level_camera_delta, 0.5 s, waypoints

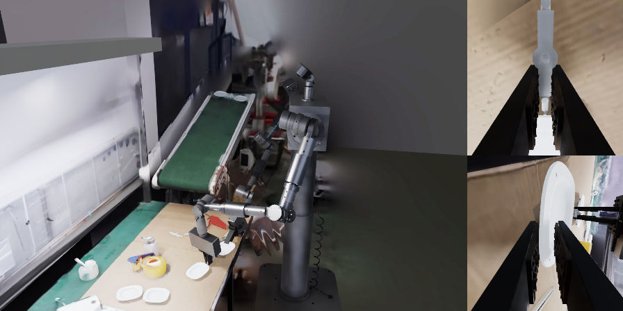R -30 1015 1509, -43 48 -76, -26 -87 -41, 10. L -116 1029 1378, 12 98 16, 78 0 -62, 7. Camera 1053, 0 34 94, 100 0 0

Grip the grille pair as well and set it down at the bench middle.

R500501500500500501519 L502501503501499499542
